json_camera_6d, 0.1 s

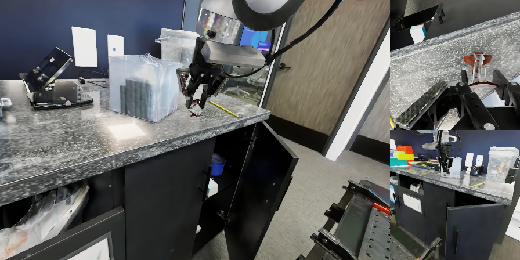R 1 -73 520, -24 77 59, -89 7 -45, 38. Camera 218, 14 -90 -42
{"arm": {"position": [0.001, -0.073, 0.520], "rotation": [0.388, 0.631, -0.672, -0.890, 0.069, -0.450], "gripper": 0.038}}

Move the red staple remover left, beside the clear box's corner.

{"arm": {"position": [-0.029, -0.063, 0.490], "rotation": [0.554, 0.627, -0.548, -0.779, 0.157, -0.607], "gripper": 0.000}}
